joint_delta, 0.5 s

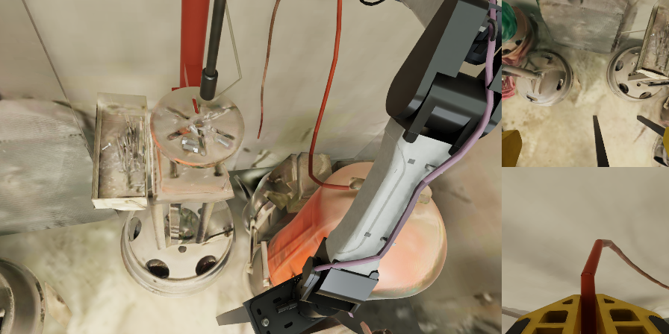R joints -38 125 107 -10 -35 24, 540 -522 232, 93 2 -38, -23 -76 -61, 9. L joints 13 78 99 -83 5 10, 280 278 316, 47 2 -88, 2 -100 -1, 94. Camera 48 -12 567, 33 -36 -87, -42 -88 21

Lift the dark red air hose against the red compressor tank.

R501503495502503502491
